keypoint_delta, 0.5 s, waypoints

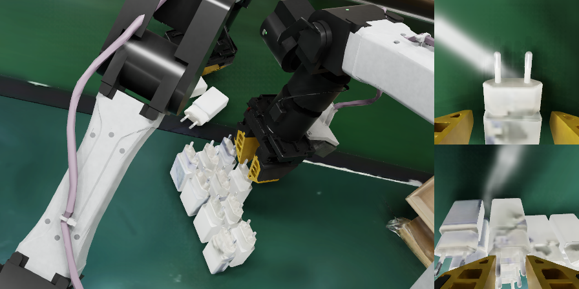R 220 607 413, -17 98 -13, 40 -5 -92, 21. L 140 687 629, -6 99 9, 85 1 53, 58. Camera 704, 22 79 57, 96 -27 0

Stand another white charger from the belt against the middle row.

R501505500492500515504499487 L500498502452499469551501530
